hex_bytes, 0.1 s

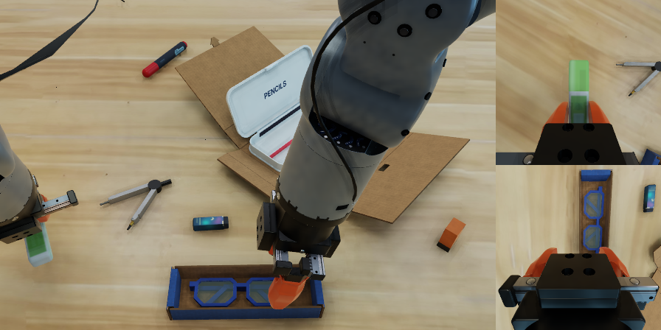R 25 409 237, -21 98 0, 0 0 100, 55. L -255 412 311, -22 88 42, 89 0 46, 22. Camera 521, -1 72 69, 100 1 0

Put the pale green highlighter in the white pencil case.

80080080080080080062281E8878037EC80C862FFF
